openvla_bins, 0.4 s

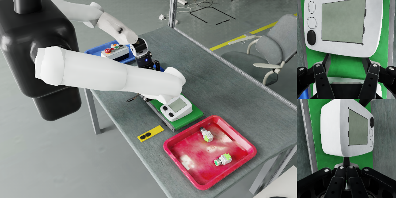R 52 -18 1180, 38 23 90, 73 -67 -13, 0. L 15 -86 1276, 28 79 54, -85 47 -25, 62. Camera 870, 0 -72 -69

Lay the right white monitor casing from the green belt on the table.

127 121 126 128 128 128 1 130 126 122 128 128 128 180
